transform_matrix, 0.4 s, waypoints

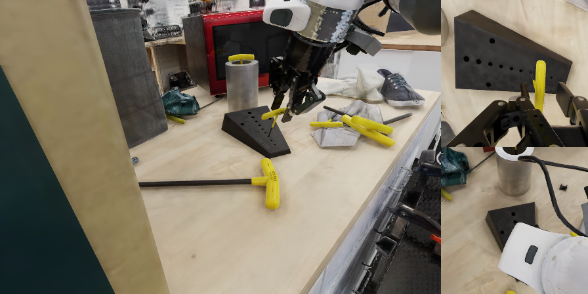R 460 160 99, 38 -11 -92, -87 30 -40, 36. Camera 207 577 293, 64 -59 -50, -71 -70 -8
matrix: -0.318 -0.867 0.383 0.460 -0.948 0.299 -0.111 0.160 -0.019 -0.399 -0.917 0.099; gripper: 0.036

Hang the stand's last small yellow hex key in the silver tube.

matrix: -0.318 -0.868 0.382 0.465 -0.948 0.298 -0.113 0.163 -0.016 -0.398 -0.917 0.097; gripper: 0.037
